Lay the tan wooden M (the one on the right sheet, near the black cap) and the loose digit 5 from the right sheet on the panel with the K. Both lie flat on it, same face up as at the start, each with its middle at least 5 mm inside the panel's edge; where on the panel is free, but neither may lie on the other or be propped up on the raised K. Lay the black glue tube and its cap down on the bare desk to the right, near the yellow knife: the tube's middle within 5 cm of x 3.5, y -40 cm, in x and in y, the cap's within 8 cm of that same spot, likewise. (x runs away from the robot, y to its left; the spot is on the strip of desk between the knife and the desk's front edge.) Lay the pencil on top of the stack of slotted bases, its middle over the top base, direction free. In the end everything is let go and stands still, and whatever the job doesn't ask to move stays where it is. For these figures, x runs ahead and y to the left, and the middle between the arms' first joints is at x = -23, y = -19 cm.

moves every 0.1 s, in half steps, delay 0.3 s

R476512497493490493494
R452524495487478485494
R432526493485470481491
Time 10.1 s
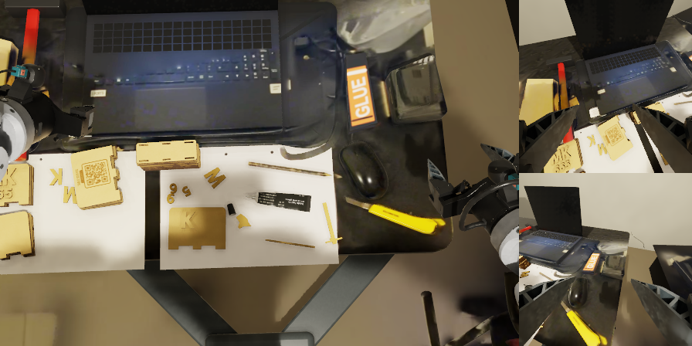C576 R572725317475558578596503529082e617659202 L428727337516583553596498474083e385668232

R430526492486470479494
R428528492485470481491
R426528494483470480493
R428530492484470478490
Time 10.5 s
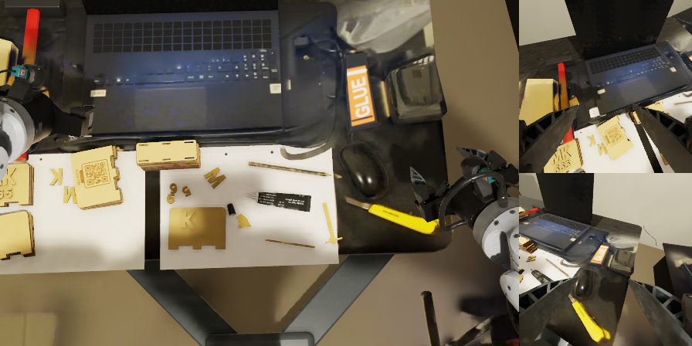C576 R562731316472569567590494544072e620657213 L428727337516583553596498474083e385668232

R430528494484468478493
R430530492484468478491
R432528495486468479494
R430530492486468479490
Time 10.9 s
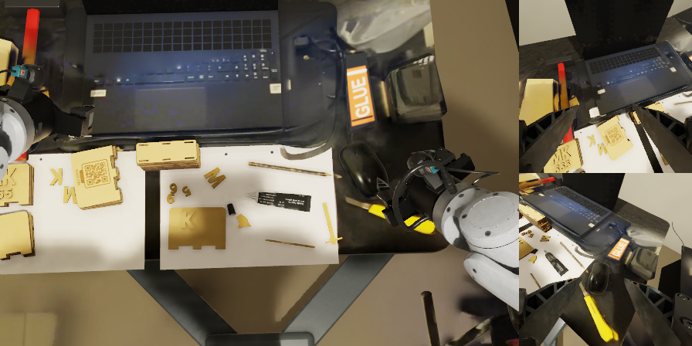C576 R549737314470580552578490561059e621652235 L428727337516583553596498474083e385668232

R432530493484468478493
R431530490484468478490
R430530492483468480494
R430532492483470480495
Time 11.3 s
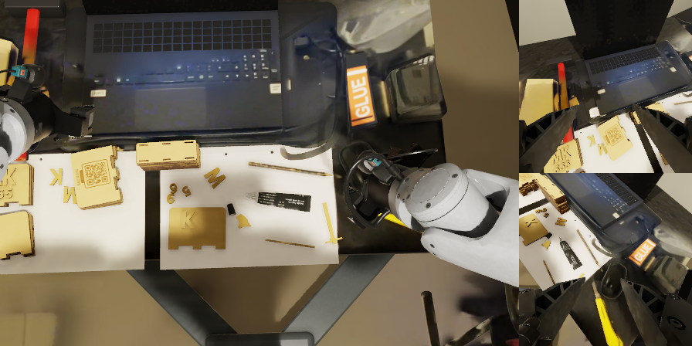C576 R536743312474589536562487577047e613646259 L428727337516583553596498474083e385668232

R432530493486470479500
R431530490486468479500
R431530490483470480500
R454518495490482488500e421484548
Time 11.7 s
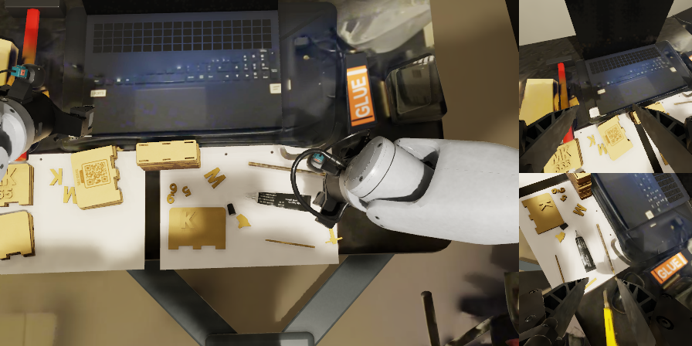C576 R524749311481596521544489589040e599644278 L428727337516583553596498474083e385668232

R460516496492484490500e421478540
R464518497491482486500
R460516498492482486500
R472512497495488493500
